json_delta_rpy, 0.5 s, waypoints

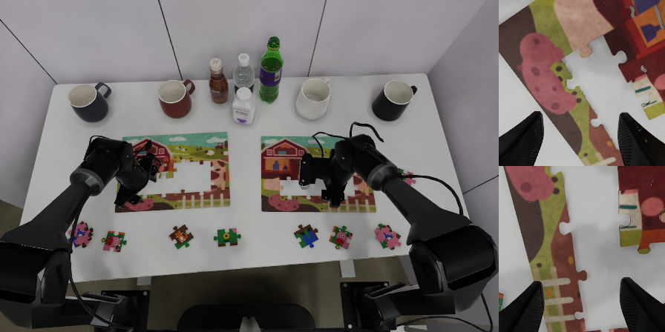R 278 -216 57, -1 3 -100, 99 -13 -1, 55. L 285 255 57, 1 -1 -100, 88 -47 1, 55. Camera 11 -3 848, 39 -2 -92, -3 -100 1

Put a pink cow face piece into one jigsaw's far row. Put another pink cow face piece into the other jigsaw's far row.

{"right": {"position": {"x": -116.8, "y": -46.3, "z": -15.7}, "rotation": {"roll": 6.5, "pitch": -1.0, "yaw": -15.7}, "grip": 0.60}, "left": {"position": {"x": -117.3, "y": 74.0, "z": -13.0}, "rotation": {"roll": 3.6, "pitch": -1.5, "yaw": -59.4}, "grip": 0.60}}
